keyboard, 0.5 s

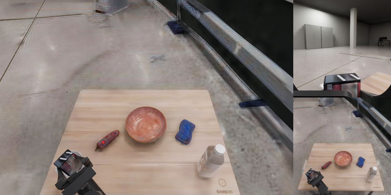R -291 599 210, -73 -23 65, 66 1 75, 59. Camera 741, 0 75 66, 100 1 0

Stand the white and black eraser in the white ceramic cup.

> s1 z15
